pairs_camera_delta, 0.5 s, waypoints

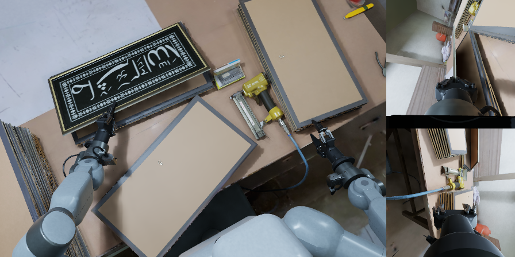R 443 0 1301, -31 -67 68, -18 -66 -73, 80. L -282 -87 1266, 20 -84 51, 17 54 82, 10. Camera 1363, 0 -23 -97

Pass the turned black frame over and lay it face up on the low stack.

R: position x=+2 y=+3 z=+9 rotation rx=-1.2 ry=+0.7 rz=-0.1 | L: position x=+3 y=+9 z=+9 rotation rx=-5.2 ry=+1.9 rz=+0.2 grip=+40
